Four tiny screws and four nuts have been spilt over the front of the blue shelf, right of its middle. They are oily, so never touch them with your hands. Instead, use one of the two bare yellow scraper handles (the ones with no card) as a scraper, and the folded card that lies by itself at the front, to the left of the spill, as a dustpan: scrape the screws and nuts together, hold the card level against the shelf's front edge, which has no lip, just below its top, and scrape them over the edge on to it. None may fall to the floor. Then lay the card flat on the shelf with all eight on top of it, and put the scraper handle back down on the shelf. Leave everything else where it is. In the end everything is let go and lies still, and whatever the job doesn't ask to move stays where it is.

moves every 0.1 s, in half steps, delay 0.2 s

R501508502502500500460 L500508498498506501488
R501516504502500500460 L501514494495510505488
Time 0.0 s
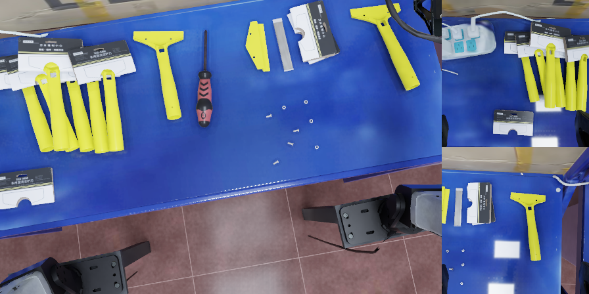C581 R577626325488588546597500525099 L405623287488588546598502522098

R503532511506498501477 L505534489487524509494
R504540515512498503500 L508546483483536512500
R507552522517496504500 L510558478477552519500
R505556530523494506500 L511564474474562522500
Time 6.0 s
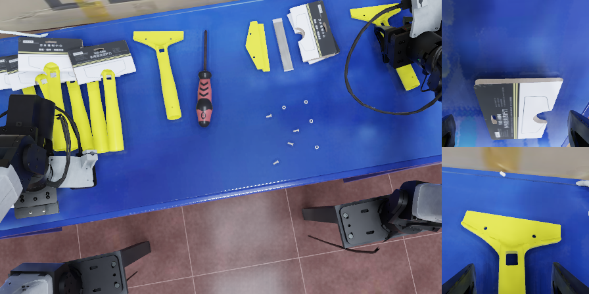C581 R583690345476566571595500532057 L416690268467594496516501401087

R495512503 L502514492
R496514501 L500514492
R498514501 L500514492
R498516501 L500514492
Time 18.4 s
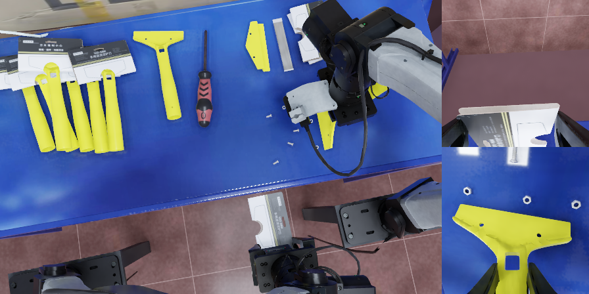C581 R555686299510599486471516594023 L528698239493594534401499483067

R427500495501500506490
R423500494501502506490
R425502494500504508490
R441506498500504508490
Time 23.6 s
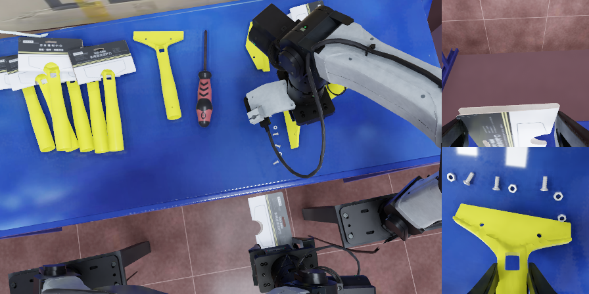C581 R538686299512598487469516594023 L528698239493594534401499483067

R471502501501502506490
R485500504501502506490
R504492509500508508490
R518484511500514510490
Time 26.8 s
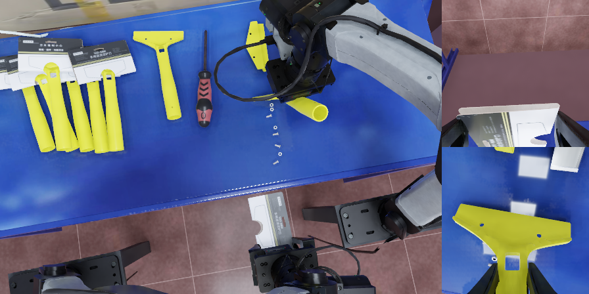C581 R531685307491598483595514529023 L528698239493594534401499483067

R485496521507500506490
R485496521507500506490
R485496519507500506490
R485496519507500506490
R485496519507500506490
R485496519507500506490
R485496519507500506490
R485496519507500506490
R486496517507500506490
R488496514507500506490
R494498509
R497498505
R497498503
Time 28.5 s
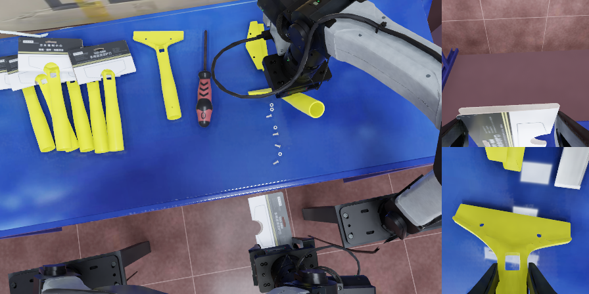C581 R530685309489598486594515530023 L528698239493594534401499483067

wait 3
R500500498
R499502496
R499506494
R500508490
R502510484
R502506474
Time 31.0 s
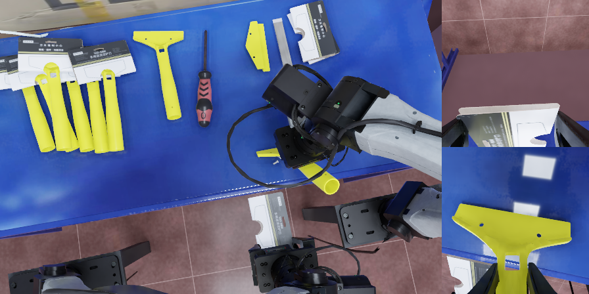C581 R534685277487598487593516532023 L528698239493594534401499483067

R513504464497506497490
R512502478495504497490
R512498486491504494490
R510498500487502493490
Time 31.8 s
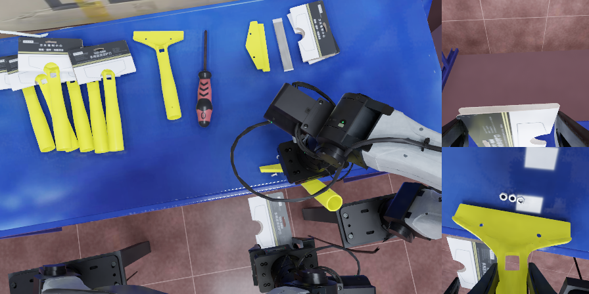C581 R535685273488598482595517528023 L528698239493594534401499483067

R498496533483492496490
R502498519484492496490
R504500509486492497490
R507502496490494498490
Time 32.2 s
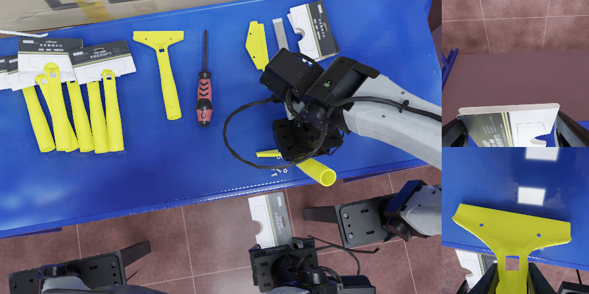C581 R533684280489596475595517525023 L528698239493594534401499483067

R508502492492494498490
R508502492492496498490
R508504492495496497490
R510504492495498497490
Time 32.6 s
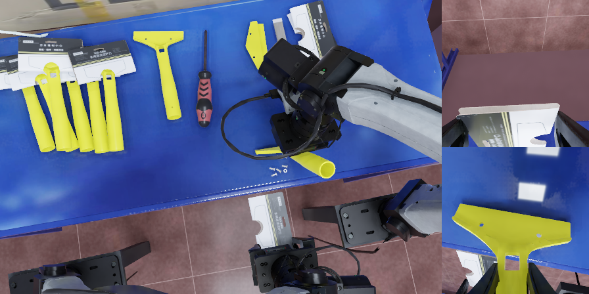C581 R533685281489596473595518527023 L528698239493594534401499483067

R510504492495498497490
R510504492495498497490
R510504492495498497490
R510504492495498495490
R510504492495498495490
R510504492495498495490
R508504492495498497490
R508504494495498497490
R508504494495498497490
R508504494495498495490
R508504494495498495490
R508504494
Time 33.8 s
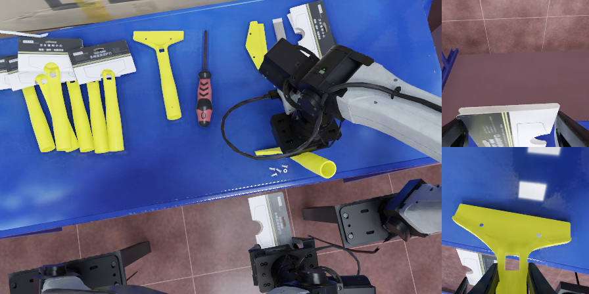C581 R533685281489595472594519527023 L528698239493594534401499483067

R508502494
R507502496
R507502496
R507502496
R507502496
R507502496
R505500495
R505500497
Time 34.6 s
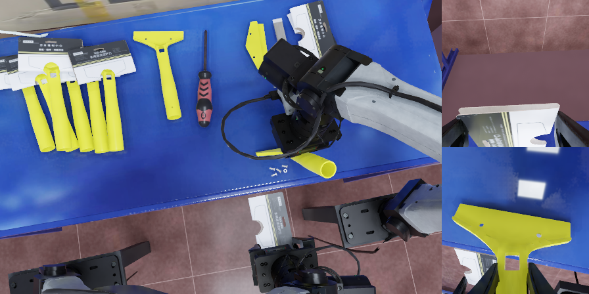C581 R533685281490595471594518528023 L528698239493594534401499483067

R505500497
hold
hold
hold
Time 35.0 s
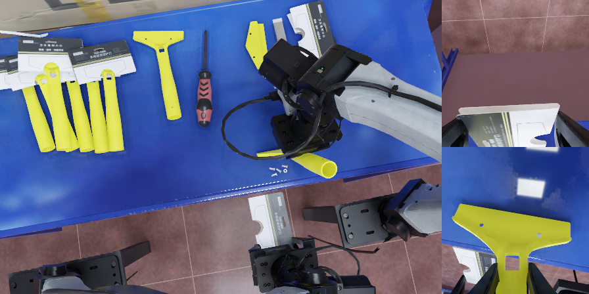C581 R533685280491595470594518528023 L528698239493594534401499483067

hold
L502500500
L506500501
L512498503
L516498504
L517498504500502500490
L515500506
L513500507
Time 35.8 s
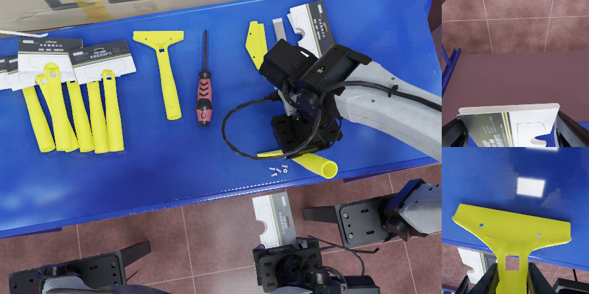C581 R534685280491595470594518528023 L530698239495594534401501483067

L513500507
L510500511
L507498512
L504500515
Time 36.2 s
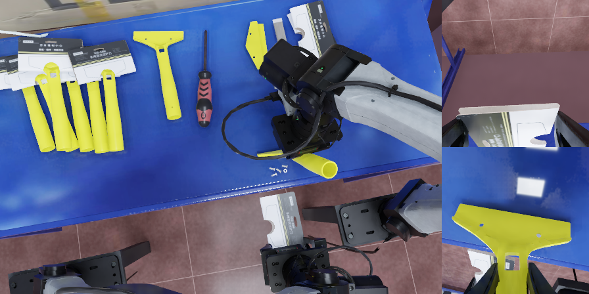C581 R534685280491595470594518528023 L534698240496594534401502484067

L501500515
L501502515
L501502513
L503500513
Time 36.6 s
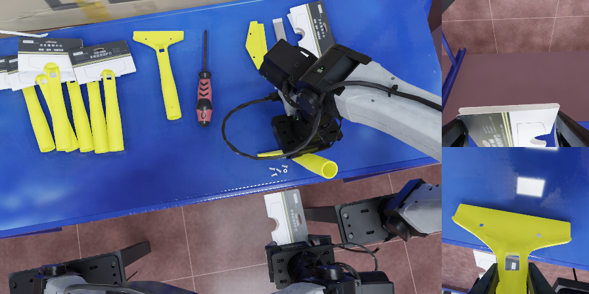C581 R534685280491595469594518528023 L535697241496594534401502484067

L503500513
L501500513
L499502512
L496502509
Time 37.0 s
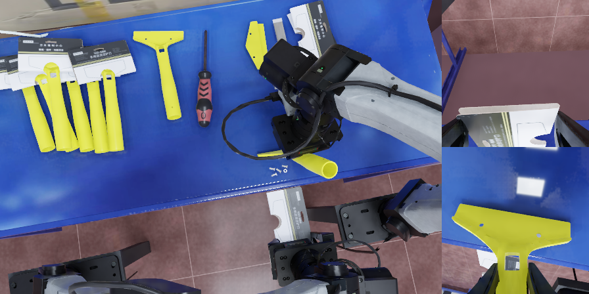C581 R534685280491595469594518528023 L536697242496594534401501484067

L494502507
L494502507
L496500507
L496500507
L496500507
L494502507
L494502507
L496502507
L496502507
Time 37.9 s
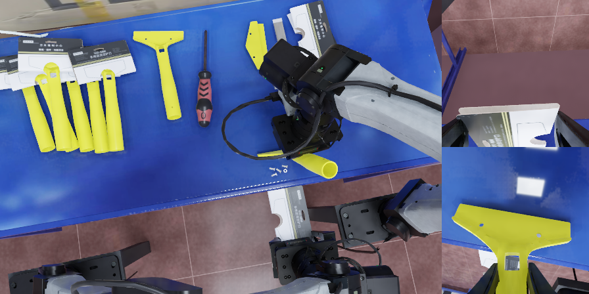C581 R534685280491595469594518528023 L537697242495594534401501484067

L496502507
L496502507
L496502507
L497500505
L497500505
L497500505
L497502505
L497500505
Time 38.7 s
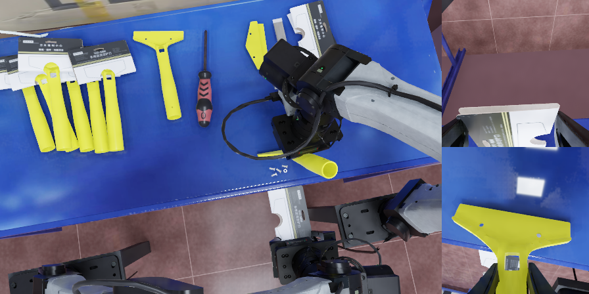C581 R534685280491595469594518528023 L537698242495594534401500485067

L497502505
L497500505
L497500505
L497502505
L497500505
L497500505
L497500505
R500502500 L497500505
R499502498 L497500505
R499502494 L497500505
R500504492 L497500505
R501504486 L497500505
R505504481 L497500503
R507504473 L497500503
R507504465 L497500503
R507504463 L497500503
R505504462 L497500503
R505504464 L497500503
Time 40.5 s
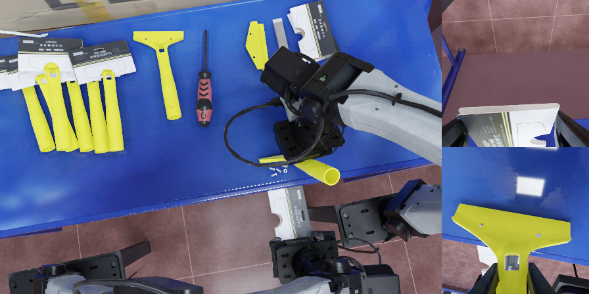C581 R535685277492595470595517528023 L537698243495594534401500485067

R505504464 L497500503
R505504464 L497500503
R505504464 L497500503
R505504464 L497500503
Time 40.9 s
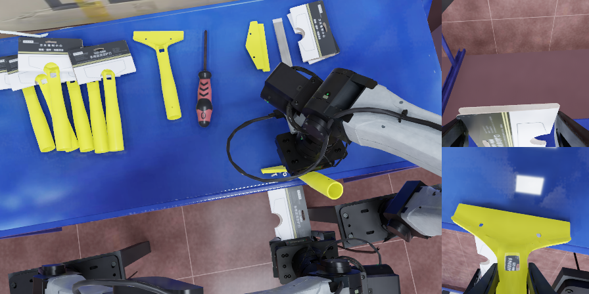C581 R536685272492595470594517528023 L537698243495594534401500485067

R504502466 L497500503
R504502466 L497500503
R502502466 L497500503
R502502466
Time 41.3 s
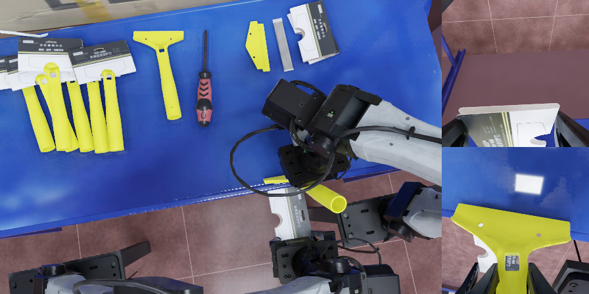C581 R537685267493595470595516528023 L537698243495594534401500485067

R502502466
R502500467
R501498469
R499494477499504504490
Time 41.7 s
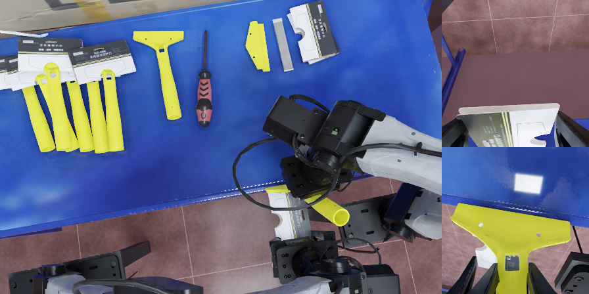C581 R538685262493595470595516529023 L537698243495594534401500485067

R496488481501504506490
R495486486501504506490
R497486487
R498490489
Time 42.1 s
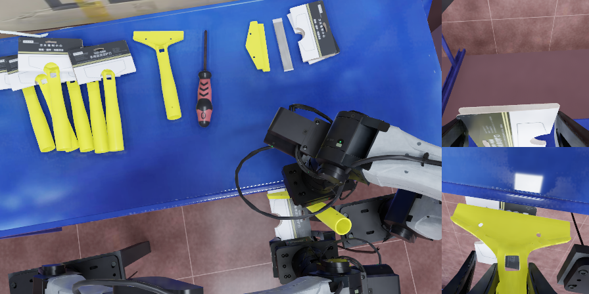C581 R538685260493595471595516528023 L537698243495594534401500485067

R496492491
R494492492
R493494494
R493494494499498506490
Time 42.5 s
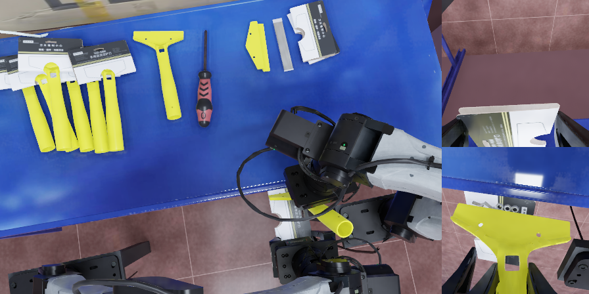C581 R539684259493595471595515527023 L537698243495594534401500485067

R491494494499498506490
R491494494499500506490
R491494494499500506490
R491494494499500506490
R491494494499498506490
R491494494499498506490
R491494494499498506490
R491494496499500506490
R491494496499500506490
R491494496501500506490
R491494496501500506490
R491494496501500506490
R491494496501500506490
R490494498501500506490
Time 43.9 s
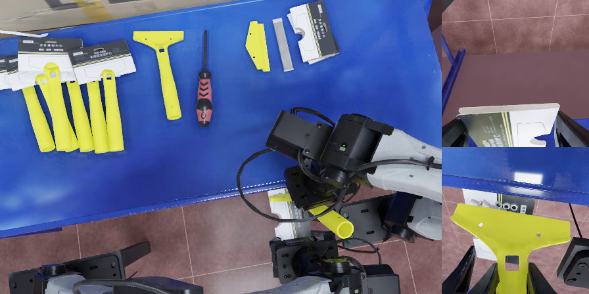C581 R539684259494595470595515527023 L537698243495594534401500485067

R490494498501500506490
R490494498501500506490
R490494498501500506490
R490494498501500506490
R490494498501500506490
R490494498501500506490
R492496500
R494498501
R494500501
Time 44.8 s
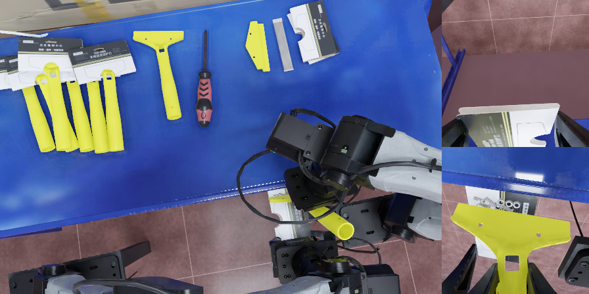C581 R538683258492595470595516527023 L537698243495594534401500485067

R494500501
R493496502 L498500501
R495492503 L498500500
R498480508505500505490 L499500498
R501468513509500504490 L499500496
R514460528523500506490 L500500492
R529460540534502504490 L501500488
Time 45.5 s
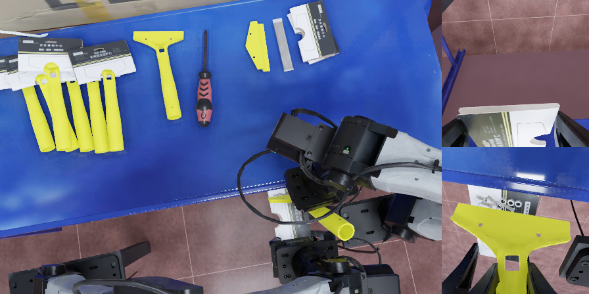C581 R538682259490595471595518527023 L537698243495594534401500485067

R557470563547504503490 L502500484
R573476580555508501490 L503500480
R587488597562510499490 L504500474
R599500602563508495490 L504498468
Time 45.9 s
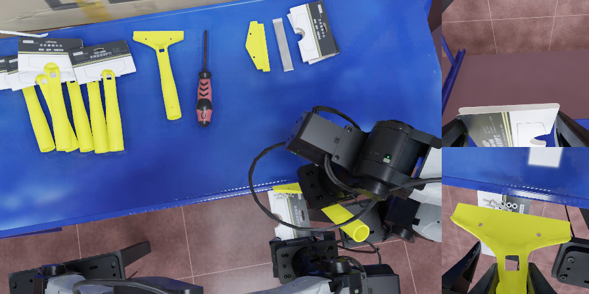C581 R542674265482598490594520528023 L537698242494594534401500484067

R594510613560504492490 L506490466
R584512621555500493490 L511482464
R569514630551492492490 L514470466
R552516640549484493490 L516460467497504495490
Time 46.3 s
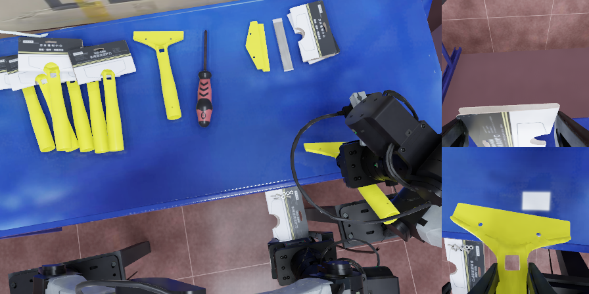C581 R555674278480597517596516522023 L535698242492593535401498483067

R540512648548476495490 L516454475497506495490
R532512654548474499490 L516450477494506492490
R531510660549472502490 L514454491492506492490
R530506664553474503490 L514456503492506490490
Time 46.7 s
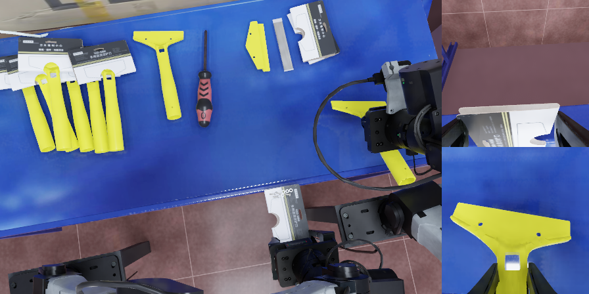C581 R568678299485592536598508520023 L535693243489592537402496482067

R529502668557476502490 L514458520493508488490
R531498670557478502490 L517460531491510486490
R533494667559482502490 L517464541492512484490
R536490665557484502490 L516470545492512484490
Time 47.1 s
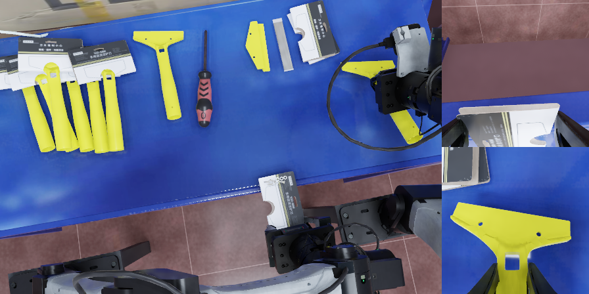C581 R574684319481586547596507527023 L532692252485592537402493479067

R531490643553486501490 L518478545494514484490
R525488625548488499490 L525480543494516482490
R520488597542490498490 L529482532494516482490
R516494576534492496490 L533482525495516480490
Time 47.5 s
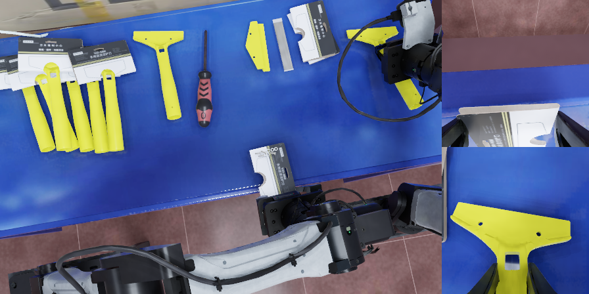C581 R579690336477579557595505531023 L528692265484592536403492478067

R515500557528494496490 L536484513495516480490
R513508546523496497490 L538488505494516482490
R512508536519498498490 L540490497494514482490
R510508527515498497490 L542492490494514482490
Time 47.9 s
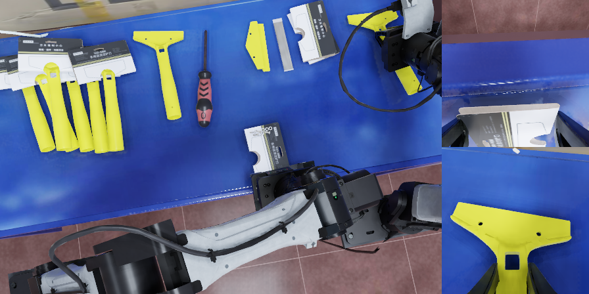C581 R580692342476574563594502534023 L526693273484592535403492478067

R508508518513498497490 L543494484494514482490
R507508514511498498490 L542496479494512482490
R506508510511498498490 L542496473494512484490
R507510506508498500490 L542494471494512484490
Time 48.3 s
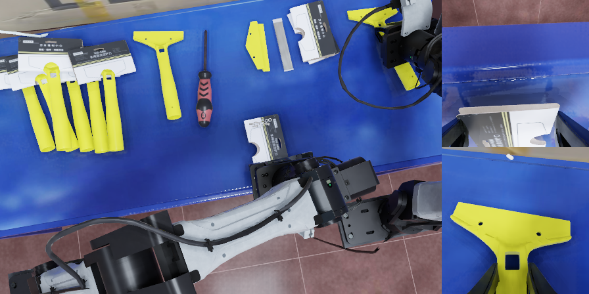C581 R581694345476572566594501534023 L526693277486592536402493480067

R505508503506500499490 L543492469494512484490
R505508503 L541492469494510484490
R506508501 L539492468494510484490
R506508501 L539492468494510484490
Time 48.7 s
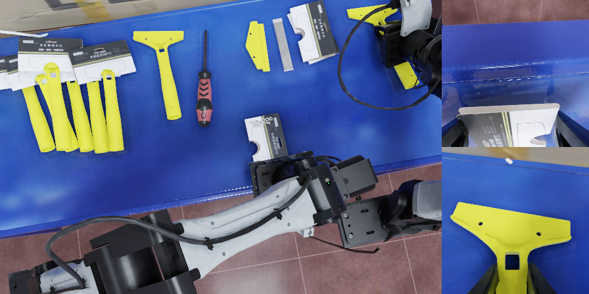C581 R581694346475570567594500534023 L526694277486592536402493480067

R506508501 L539490468494510484490
R506508501 L541488469494510484490
R506508501 L543488469494510484490
R506506501 L541488469494510484490
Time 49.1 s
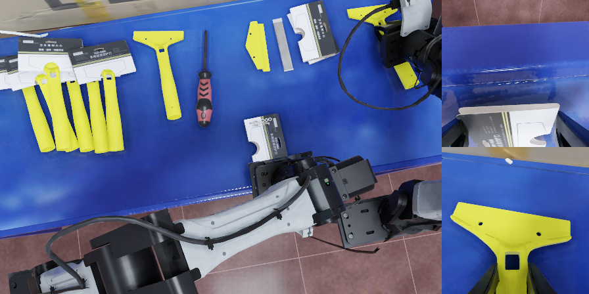C581 R581694346475570567594500534023 L526694277486592536402493480067

R504506499 L543488469494510484490
R503506497 L543488469494510484490
R501506496 L543488469494510484490
R501504496 L541488469494510484490
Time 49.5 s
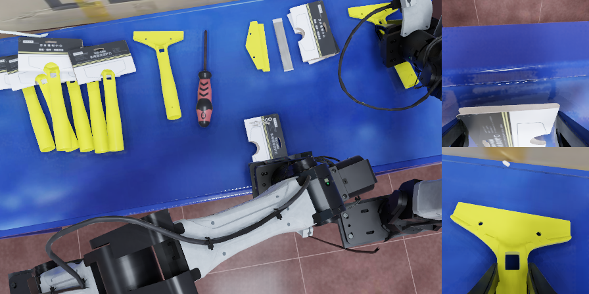C581 R582695346476569568594499534023 L526694277486592536402493480067

R501504496 L543488469494510484490
R501504496 L538488472496510485490
R501506496 L535486474495508486490
R501506496 L533488473495508486490
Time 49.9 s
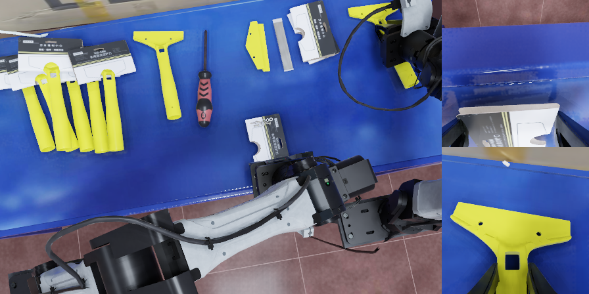C581 R582695346476569569594499534023 L527694277487593536402494480067

R501504496 L531486473495508488490
R501504496 L531486473495508488490
R501506496 L531486473495508488490
R501504496 L531486473495508488490
R501504496 L531486473495508488490
R501504496 L530486477495508488490
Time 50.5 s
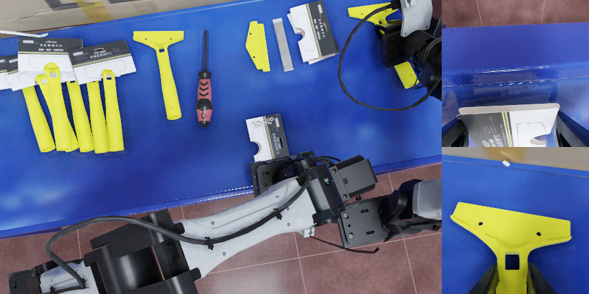C581 R582695346476569569594499534023 L527694277488593535402494481067

R501506496 L525486483497506489490
R501506496 L518486494500502492490
R501504496 L513486499500502492490
R501506496 L510486500502500492490
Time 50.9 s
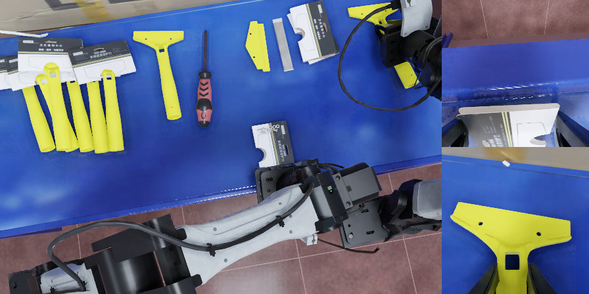C581 R582695346476569569594499534023 L529695273491594533401496484067

R501504496 L510488500501500494490
R501504496 L508490500
R501504496 L506494499
R501504496 L506496499
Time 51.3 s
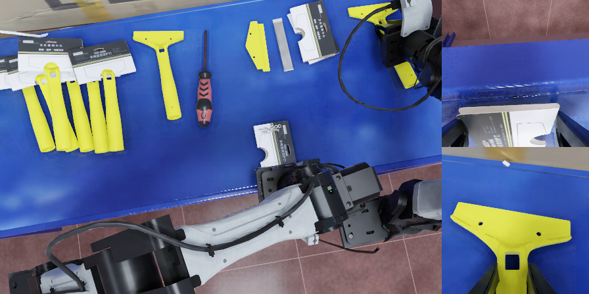C581 R582695346476569569594499534023 L530694274492594533401497484067

R501504496 L506500499
R501504496 L506502499
R501506496 L506504499
R501504496 L504508499
R501504496 L502510499
R501504496 L500512498
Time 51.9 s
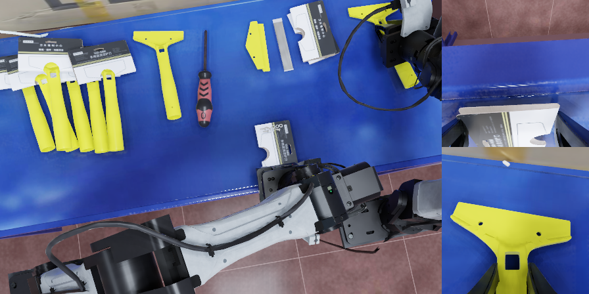C581 R582695346476569569594499534023 L531694274493594534401498484067

R501504496 L499516496
R501504496 L497518495
R501504496 L497518497
R501504496 L499518496
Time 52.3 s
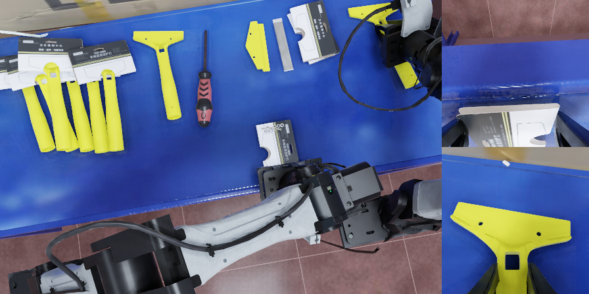C581 R582695346476569569594499535023 L531695274494594534401499484067

R501504496 L499516498
R500504498 L497516495
R500504498 L495516495
R500504498 L495516495
